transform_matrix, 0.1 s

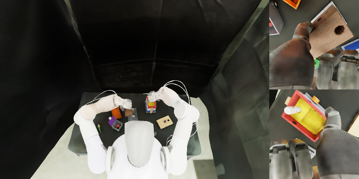R 563 -158 173, 50 -13 -85, -3 -99 13, 93, tips -62 -44 199, -60 -156 198, -22 -78 97, -3 -80 91, 16 -85 80. L 485 86 124, 24 5 -97, 16 -99 -1, 64, tips -52 62 198, -52 141 199, -25 78 97, -3 80 93, 15 86 83. Camera -113 10 1352, 56 0 -83, 0 -100 -1
right matrix: 0.863 -0.034 0.504 0.563 0.038 -0.991 -0.132 -0.158 0.504 0.133 -0.854 0.173; gripper: 0.093; thumb: -0.062 -0.044 0.199; index: -0.060 -0.156 0.198; middle: -0.022 -0.078 0.097; ring: -0.003 -0.080 0.091; little: 0.016 -0.085 0.080
left matrix: 0.956 0.164 0.245 0.485 0.156 -0.986 0.052 0.086 0.250 -0.011 -0.968 0.124; gripper: 0.064; thumb: -0.052 0.062 0.198; index: -0.052 0.141 0.199; middle: -0.025 0.078 0.097; ring: -0.003 0.080 0.093; little: 0.015 0.086 0.083

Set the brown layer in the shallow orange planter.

right matrix: 0.863 -0.035 0.504 0.563 0.037 -0.991 -0.132 -0.158 0.504 0.132 -0.854 0.173; gripper: 0.095; thumb: -0.062 -0.045 0.199
left matrix: 0.955 0.165 0.246 0.486 0.157 -0.986 0.049 0.087 0.251 -0.008 -0.968 0.125; gripper: 0.020
